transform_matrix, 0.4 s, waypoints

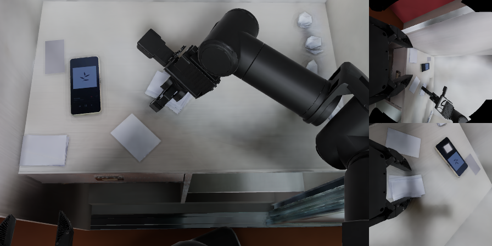R 512 -161 5, 29 19 -94, 54 -84 -1, 89. L 292 180 140, 92 -26 -31, -27 -96 0, 92. Camera 145 -48 846, 30 -14 -94, -35 -94 3
right matrix: 0.793 0.536 0.289 0.512 0.500 -0.844 0.193 -0.161 0.348 -0.009 -0.937 0.005; gripper: 0.089
left matrix: 0.297 -0.272 0.915 0.292 -0.086 -0.962 -0.258 0.180 0.951 -0.002 -0.309 0.140; gripper: 0.092

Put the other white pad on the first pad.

right matrix: 0.792 0.535 0.295 0.515 0.502 -0.845 0.184 -0.166 0.348 0.003 -0.938 0.007; gripper: 0.062
left matrix: 0.297 -0.270 0.916 0.293 -0.085 -0.963 -0.257 0.180 0.951 -0.001 -0.309 0.140
